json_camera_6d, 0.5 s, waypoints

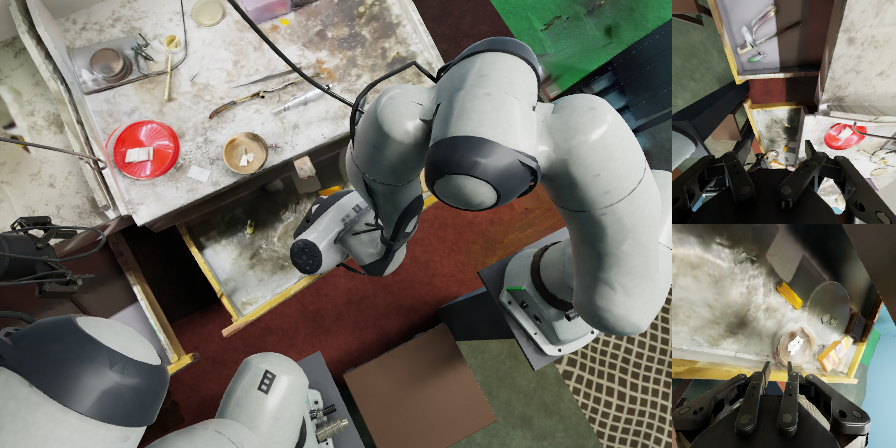R 51 17 1189, 31 -13 94, 52 -81 -29, 31. L -468 59 867, 36 5 93, -47 -85 22, 88. Camera 1021, 0 -25 -97
{"right": {"position": [0.051, 0.017, 1.189], "rotation": [-0.797, -0.577, 0.180, 0.519, -0.806, -0.286], "gripper": 0.031}, "left": {"position": [-0.468, 0.059, 0.867], "rotation": [-0.808, 0.517, 0.283, -0.469, -0.854, 0.224], "gripper": 0.088}}

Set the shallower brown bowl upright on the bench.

{"right": {"position": [0.039, 0.014, 1.196], "rotation": [-0.803, -0.576, 0.152, 0.520, -0.803, -0.292], "gripper": 0.030}, "left": {"position": [-0.468, 0.059, 0.868], "rotation": [-0.806, 0.520, 0.284, -0.470, -0.853, 0.227], "gripper": 0.087}}
